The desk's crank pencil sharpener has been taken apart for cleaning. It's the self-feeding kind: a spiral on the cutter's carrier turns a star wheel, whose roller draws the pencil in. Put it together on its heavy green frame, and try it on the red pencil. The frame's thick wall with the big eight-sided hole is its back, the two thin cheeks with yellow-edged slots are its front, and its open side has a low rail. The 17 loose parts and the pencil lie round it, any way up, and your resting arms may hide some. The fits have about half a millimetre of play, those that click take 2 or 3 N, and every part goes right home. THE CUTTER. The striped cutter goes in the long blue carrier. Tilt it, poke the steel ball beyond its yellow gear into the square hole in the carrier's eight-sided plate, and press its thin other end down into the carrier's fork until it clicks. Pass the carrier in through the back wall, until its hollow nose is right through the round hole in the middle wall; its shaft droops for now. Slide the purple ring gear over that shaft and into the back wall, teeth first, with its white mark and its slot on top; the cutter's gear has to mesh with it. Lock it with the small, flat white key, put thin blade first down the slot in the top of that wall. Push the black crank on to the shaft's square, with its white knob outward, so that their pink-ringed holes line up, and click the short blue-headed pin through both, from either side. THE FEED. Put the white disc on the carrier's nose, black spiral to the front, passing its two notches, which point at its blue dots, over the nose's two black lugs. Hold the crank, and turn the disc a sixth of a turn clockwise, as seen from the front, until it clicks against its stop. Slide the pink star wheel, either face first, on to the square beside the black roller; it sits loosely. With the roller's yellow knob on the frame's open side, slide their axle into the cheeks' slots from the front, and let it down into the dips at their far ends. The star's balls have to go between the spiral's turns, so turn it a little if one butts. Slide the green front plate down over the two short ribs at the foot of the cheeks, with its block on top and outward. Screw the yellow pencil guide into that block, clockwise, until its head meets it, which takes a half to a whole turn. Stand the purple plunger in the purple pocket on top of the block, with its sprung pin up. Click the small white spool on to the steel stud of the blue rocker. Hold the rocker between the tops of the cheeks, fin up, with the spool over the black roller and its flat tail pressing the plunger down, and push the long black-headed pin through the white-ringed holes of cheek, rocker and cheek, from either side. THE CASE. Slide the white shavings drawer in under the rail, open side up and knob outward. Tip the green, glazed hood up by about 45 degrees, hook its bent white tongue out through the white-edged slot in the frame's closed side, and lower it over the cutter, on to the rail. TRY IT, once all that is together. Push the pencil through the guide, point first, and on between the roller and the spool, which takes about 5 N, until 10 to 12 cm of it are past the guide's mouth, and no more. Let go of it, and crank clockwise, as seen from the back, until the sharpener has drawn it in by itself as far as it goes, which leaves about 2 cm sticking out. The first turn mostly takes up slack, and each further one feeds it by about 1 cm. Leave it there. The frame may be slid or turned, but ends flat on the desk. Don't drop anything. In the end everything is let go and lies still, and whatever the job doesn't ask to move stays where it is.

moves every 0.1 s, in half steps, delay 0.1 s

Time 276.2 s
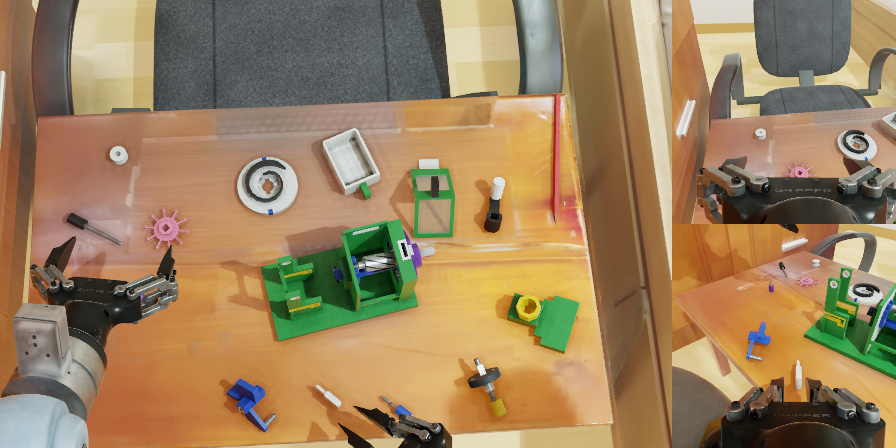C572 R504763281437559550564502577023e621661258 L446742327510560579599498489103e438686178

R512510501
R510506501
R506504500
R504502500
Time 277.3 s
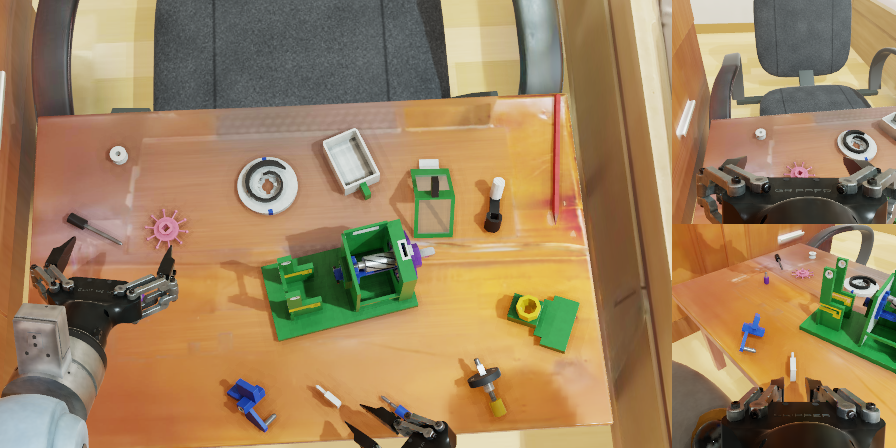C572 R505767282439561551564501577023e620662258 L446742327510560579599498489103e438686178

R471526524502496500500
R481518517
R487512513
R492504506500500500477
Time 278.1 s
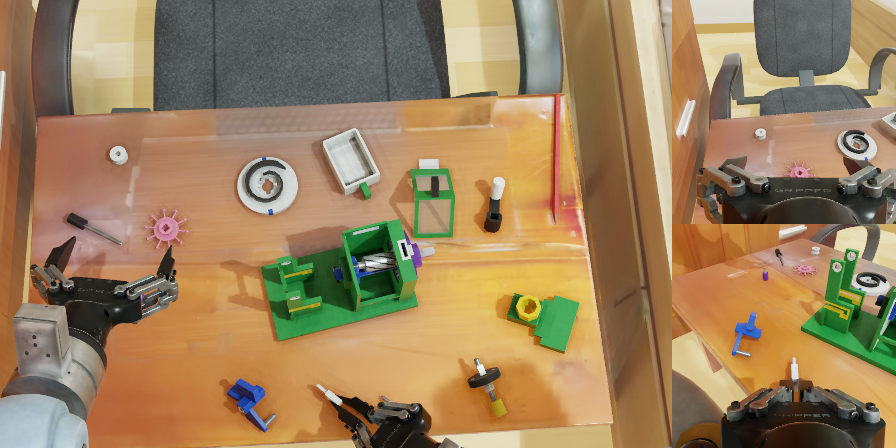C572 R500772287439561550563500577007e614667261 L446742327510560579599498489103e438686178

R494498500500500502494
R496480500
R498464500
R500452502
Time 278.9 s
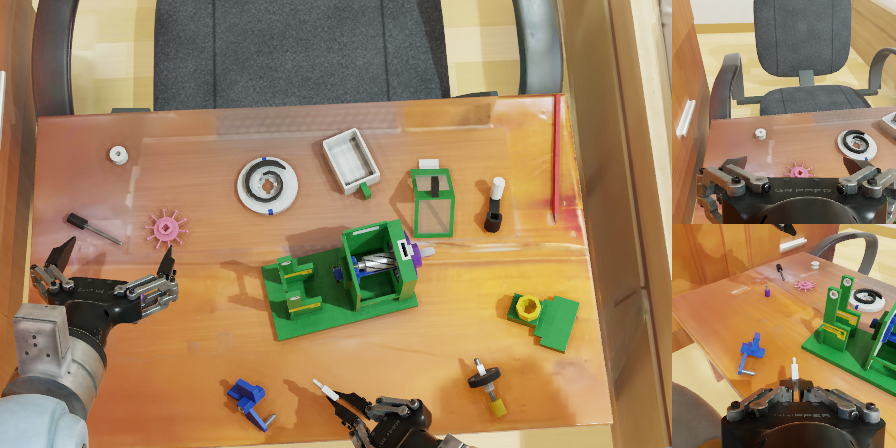C572 R499763287438560550563501577007e618663261 L446742327510560579599498489103e438686178

hold
hold
hold
R510478505507488490494
R518458509513476479494
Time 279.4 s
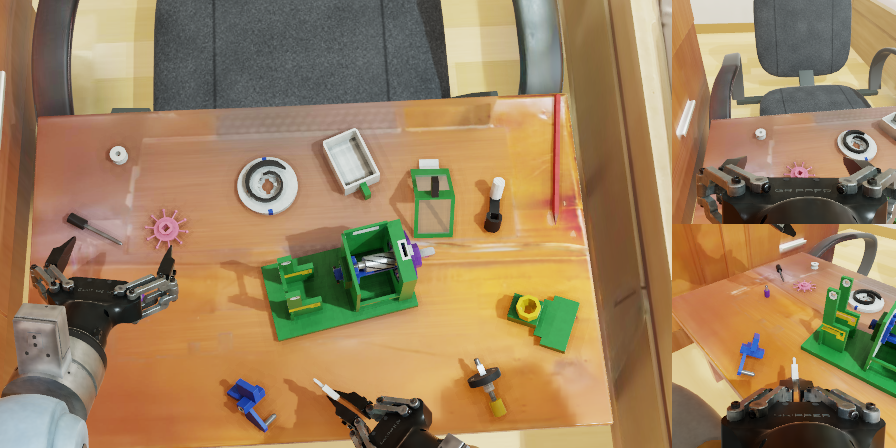C572 R500763287438561550562499578007e619662260 L446742327510560579599498489103e438686178

R521442519515474477494
R515438517515474479494
R517440515515474479494
R517440515515474479494
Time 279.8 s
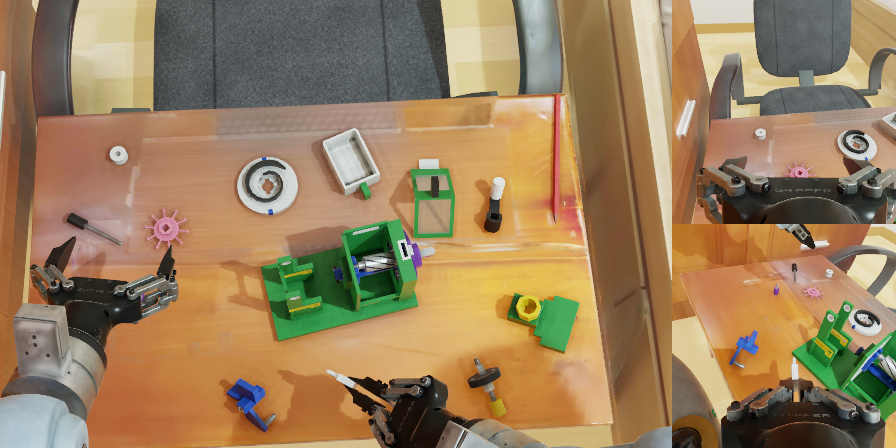C572 R505753289440567545545481587007e624651263 L446742327510560579599498489103e438686178

R519444515515474477494
R519446517515472477494e524452495
R517450517515472479494e520456495
R519456521517476479494
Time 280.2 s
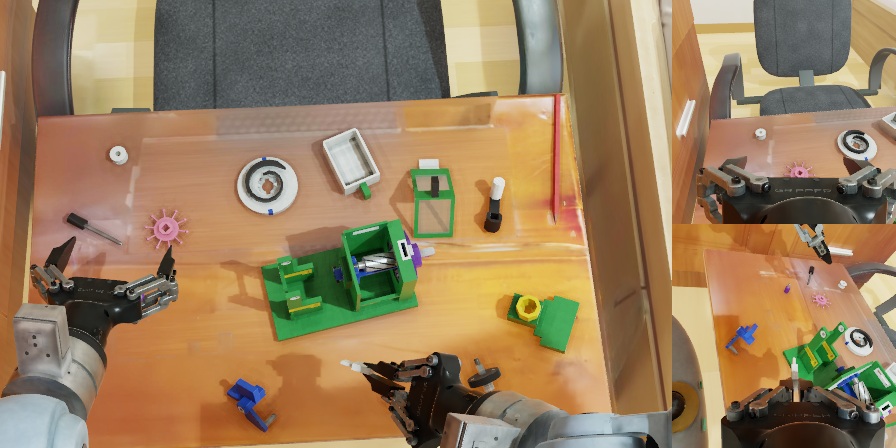C572 R509743292444572540522466591007e629641264 L446742327510560579599498489103e438686178

R515470519517474479494
R515480517515474477494
R517490521515474477494
R513494519515474477494
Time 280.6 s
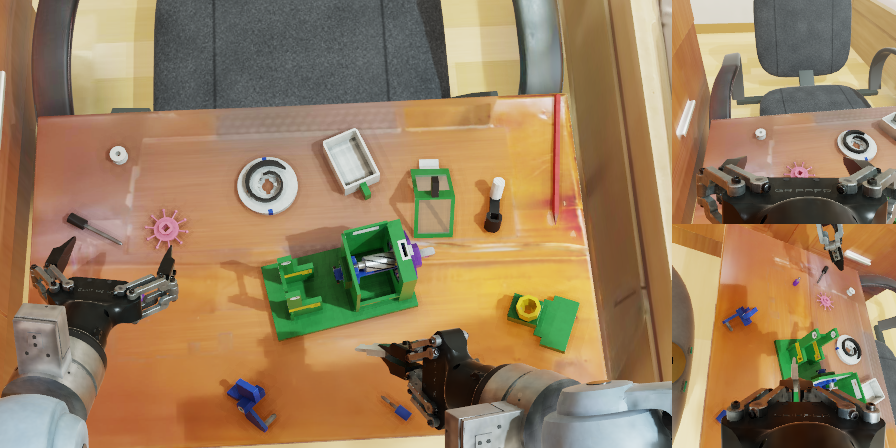C572 R513738295449577539498454589007e630634266 L446742327510560579599498489103e438686178

R513498519515474477494
R509496519515472477494
R511498521515472477494
R509498523515474477494
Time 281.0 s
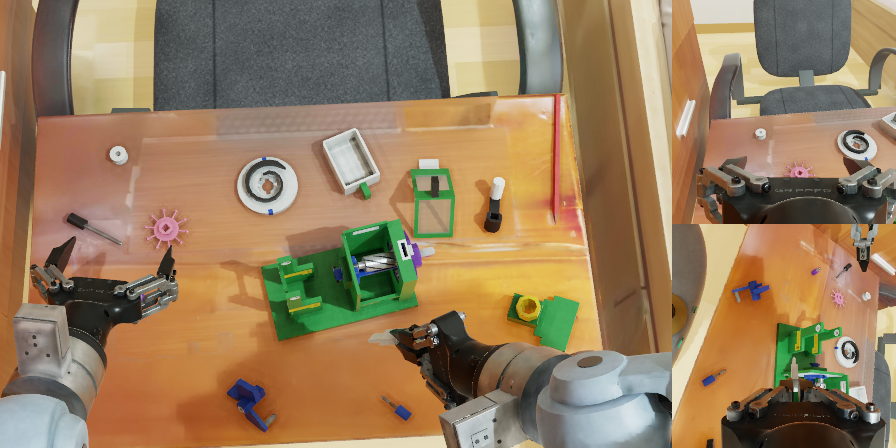C572 R516738299455581538473447580007e628630272 L446742327510560579599498489103e438686178

R511500523515474477494
R509498523515472477494
R511500525517474475494
R509500527517474475494
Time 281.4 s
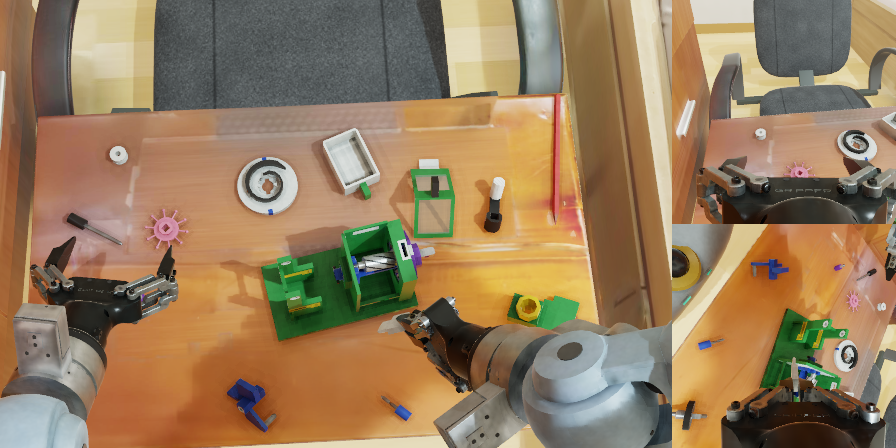C572 R518738303461584539449446566007e624626279 L446742327510560579599498489103e438686178

R509502525515474477494e491510510
R507500524515476479494e483496525
R505500526515474477494
R505500526515474475494
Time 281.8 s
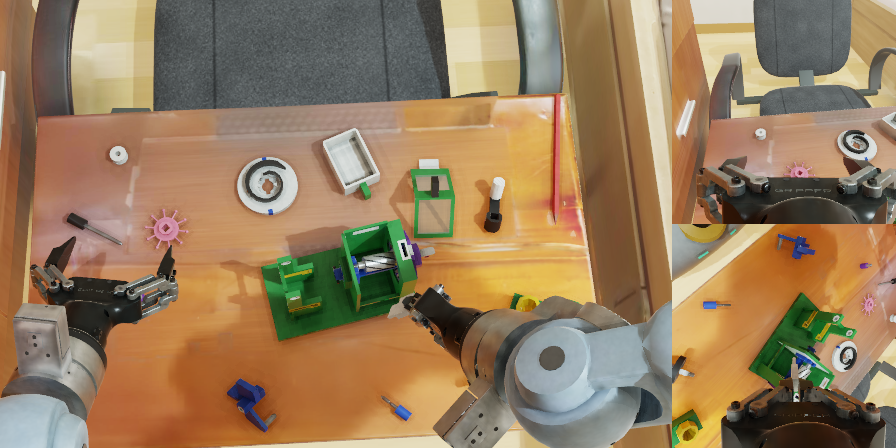C572 R520738307468585542429450549007e621626283 L446742327510560579599498489103e438686178

R504500528515474475494e474494529
R505502526515474477494e479500523
R500504528515474477494
R500506528515472477494
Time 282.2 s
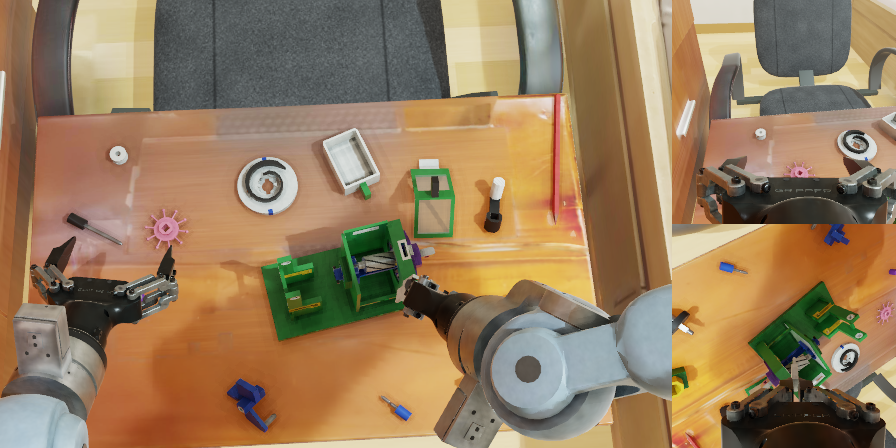C572 R521738312475585546413459528007e616624289 L446742327510560579599498489103e438686178

R498506530515472477494e475506523
R502508530515474475494e481516513
R498510528515476477494
R496510528515474477494
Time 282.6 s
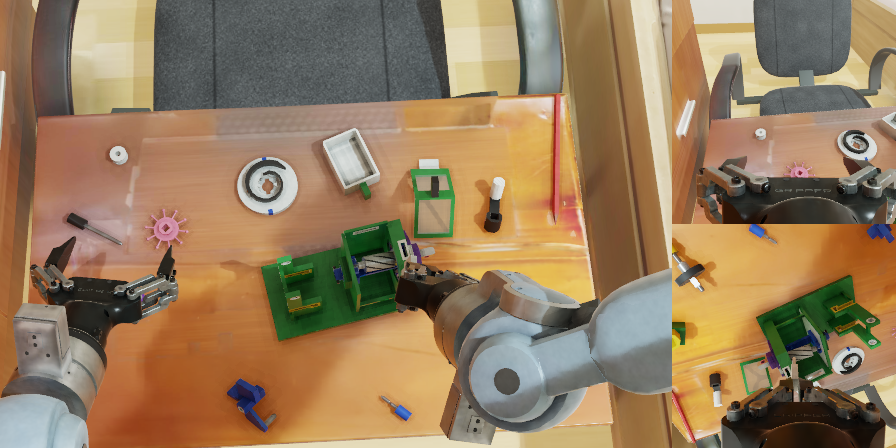C572 R522739317480584550404472509007e611624294 L446742327510560579599498489103e438686178

R501508526513474477494e479512513
R501506524511478481494e494520500
R501508518509486486494
R499504512506492492494
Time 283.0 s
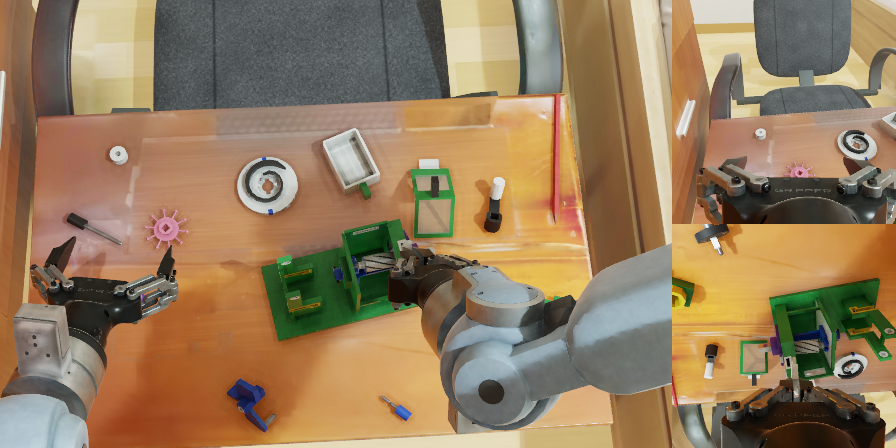C572 R521740322483582555402487489007e606626297 L446742327510560579599498489103e438686178

R499504510504492492494
R501504516507488488494e496512500
R499504520509486486494e494514502
R501506514507488488494
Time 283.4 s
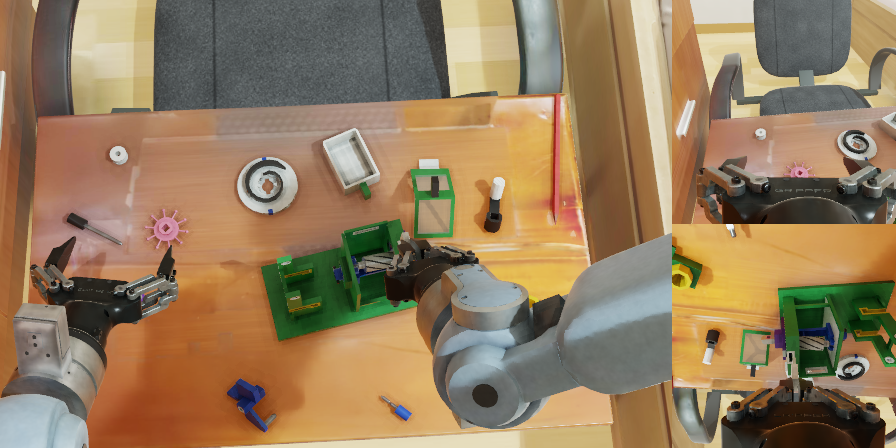C572 R521741325484580558402496480007e604627299 L446742327510560579599498489103e438686178

R498504508504492494494
R500502504
hold
hold
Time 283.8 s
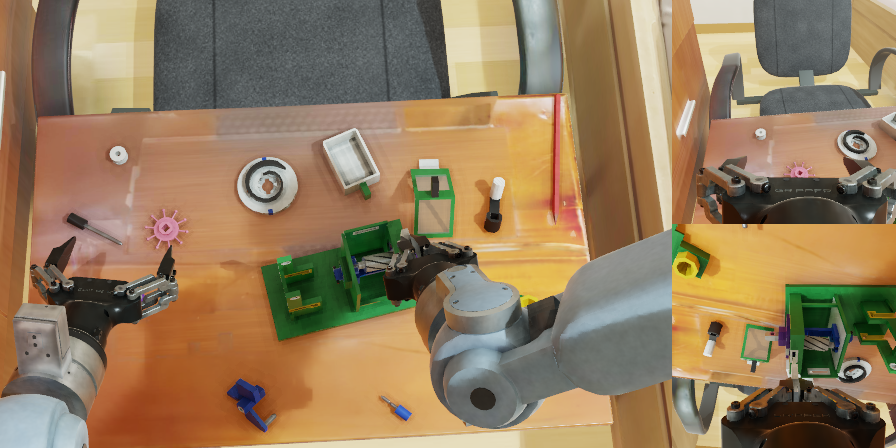C572 R521742326485579559403500475007e603627299 L446742327510560579599498489103e438686178

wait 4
R500504500
R500506498500502500494
R500508496
R500508496
R500506500
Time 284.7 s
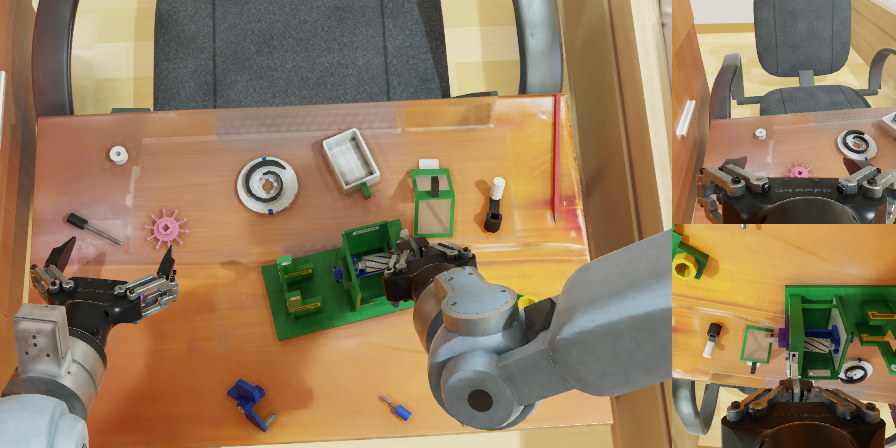C572 R521743326485579559403500476007e602628299 L446742327510560579599498489103e438686178

R500506500e506516492
R500508500e507518490
R504508498
R504508500
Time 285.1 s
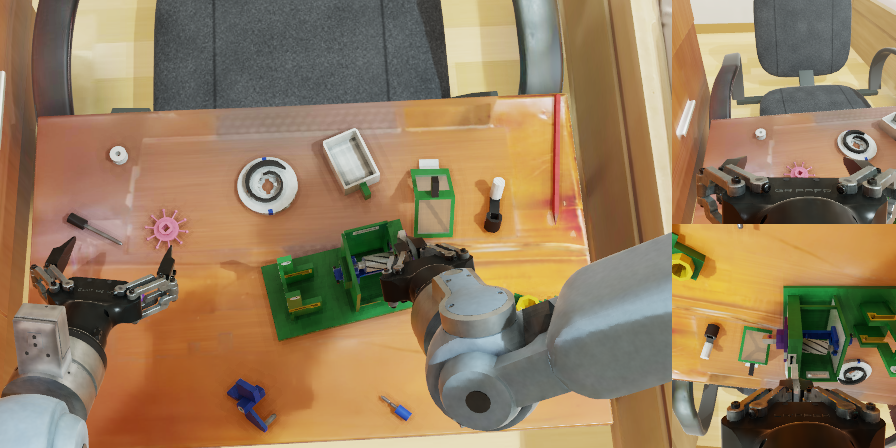C572 R520744326485579559403499476007e603630299 L446742327510560579599498489103e438686178

R506512498
R506514498
R506518496
R508520494e502520492
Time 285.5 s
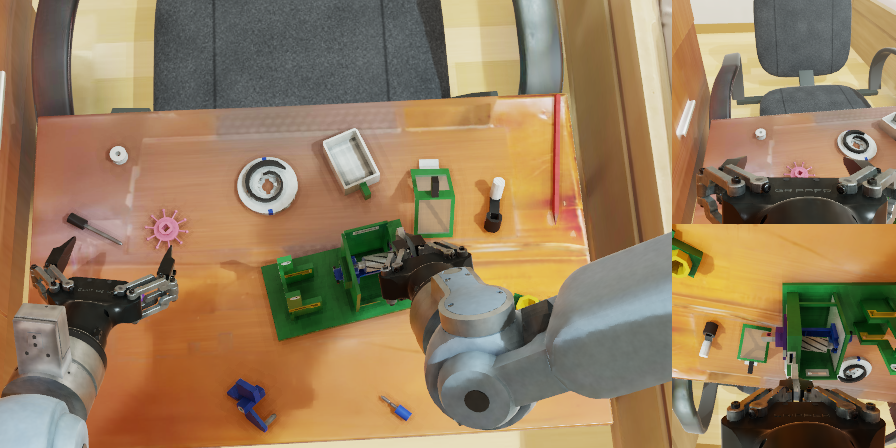C572 R520744327484578560403499476007e603631298 L446742327510560579599498489103e438686178

R509524490e505522490
R513528487
R515530487496500496494
R517530485496500496494
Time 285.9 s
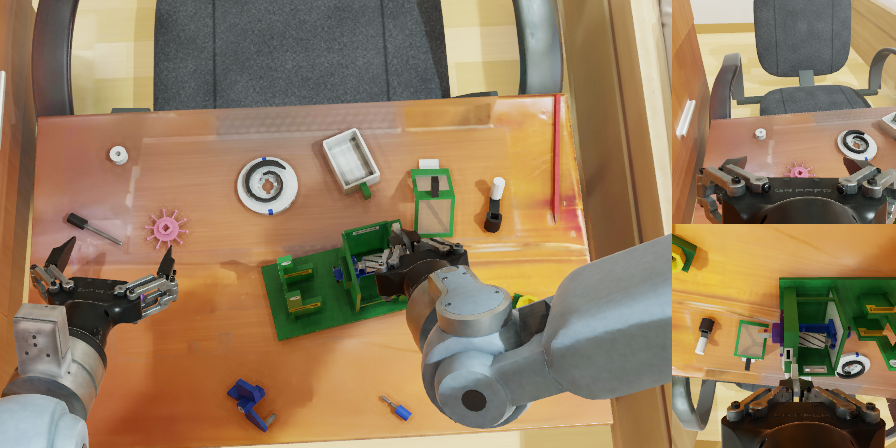C572 R518744328483577561403498476007e603633298 L446742327510560579599498489103e438686178

R517530483494502496494
R517530483494502494494
R517528483494500494494
R517528483494500496494
